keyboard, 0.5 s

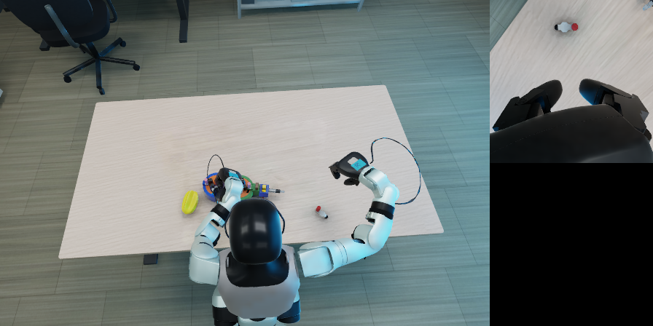R 316 883 408, -1 100 -1, -75 0 66, 20, tips -11 68 125, -10 95 123, -47 42 56. L -97 1043 430, -34 89 -30, 16 37 92, 84, tips 17 30 126, 19 129 131, 46 40 54. Camera 1105, -2 88 47, 100 2 0

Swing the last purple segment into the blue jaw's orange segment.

R> z6 L> a11 w2 z6
